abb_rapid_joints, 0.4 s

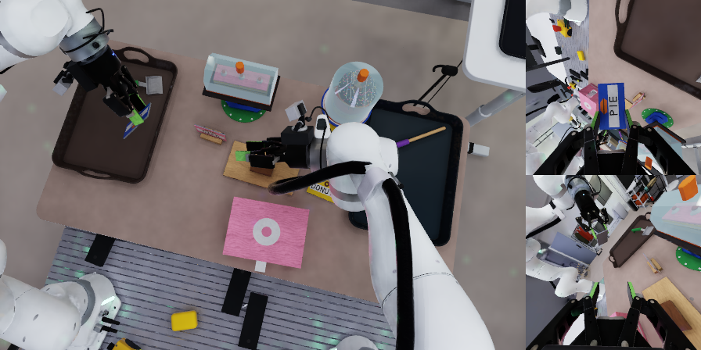R joints 40 3 -14 -125 88 118 -72, 464 26 212, -8 94 -34, 65 -21 -73, 63. L joints -10 7 11 -99 -29 81 -109, 492 290 243, -38 -45 -80, 80 28 -54, 54. Camera 232 -73 1048, 21 5 -98, 22 -98 0
T_ROB_R: MoveAbsJ [40.5,2.8,-14.2,-125.3,87.6,117.5,-72.0], vmax, fine, tool0;
T_ROB_R: g_MoveTo 62.7;
T_ROB_L: MoveAbsJ [-10.1,7.3,11.1,-98.6,-28.9,81.1,-108.9], vmax, fine, tool0;
T_ROB_L: g_MoveTo 54.0;

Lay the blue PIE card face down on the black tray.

T_ROB_R: MoveAbsJ [39.4,-2.1,-15.4,-132.9,95.6,112.9,-67.5], vmax, fine, tool0;
T_ROB_R: g_MoveTo 73.3;
T_ROB_L: MoveAbsJ [-9.8,8.9,11.1,-102.3,-43.4,80.4,-110.3], vmax, fine, tool0;
T_ROB_L: g_MoveTo 14.0;
